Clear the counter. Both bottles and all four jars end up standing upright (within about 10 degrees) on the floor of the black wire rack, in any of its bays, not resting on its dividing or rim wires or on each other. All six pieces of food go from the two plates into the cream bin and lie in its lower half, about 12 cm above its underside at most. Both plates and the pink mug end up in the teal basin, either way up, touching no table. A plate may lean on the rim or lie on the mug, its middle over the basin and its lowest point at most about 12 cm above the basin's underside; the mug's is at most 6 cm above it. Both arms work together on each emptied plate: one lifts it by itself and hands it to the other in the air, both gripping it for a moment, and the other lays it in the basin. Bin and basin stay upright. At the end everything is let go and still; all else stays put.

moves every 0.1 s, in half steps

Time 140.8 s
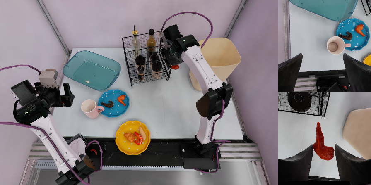C559 R540675402500584554593480531044 L408665351507558581600499492086

R599380514540550506490
R601382513540552506490
R604384511540552506490
R604384511540552506490
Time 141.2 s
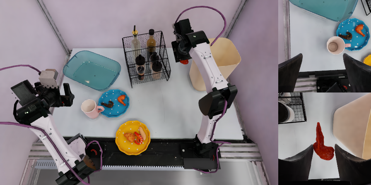C559 R553670407511580559597478510044 L408665351507558581600499492086

R606390510540552506490
R603396509539552504490
R603404509539552504490
R603408512540554503490
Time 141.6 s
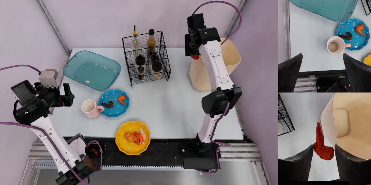C559 R567664410523575562597479488044 L408665351507558581600499492086

R602416515540554503490
R603416521540554503490
R601418526542554502490
R600424527542554502490
